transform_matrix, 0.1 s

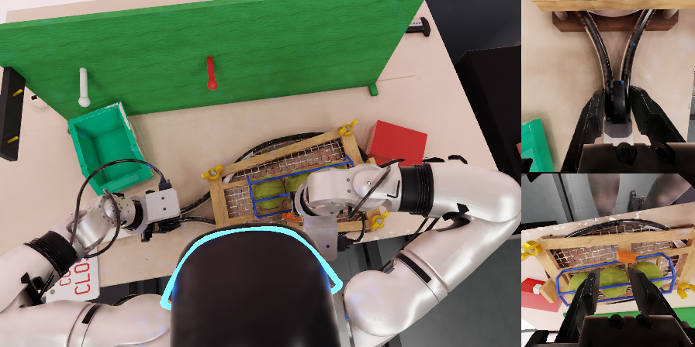R 167 -106 106, 3 1 -100, 8 100 1, 39. L 201 161 22, 6 -50 -86, -99 -12 0, 30. Camera 59 -4 692, 31 -4 -95, -11 -99 0
right matrix: -0.996 0.081 0.026 0.167 0.082 0.997 0.008 -0.106 -0.025 0.010 -1.000 0.106; gripper: 0.039
left matrix: 0.103 -0.993 0.064 0.201 -0.857 -0.122 -0.501 0.161 0.505 -0.003 -0.863 0.022; gripper: 0.030

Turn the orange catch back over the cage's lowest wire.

right matrix: -0.988 0.152 0.011 0.169 0.152 0.988 0.005 -0.099 -0.010 0.007 -1.000 0.107; gripper: 0.040
left matrix: 0.104 -0.992 0.065 0.201 -0.857 -0.122 -0.501 0.161 0.505 -0.004 -0.863 0.022; gripper: 0.000
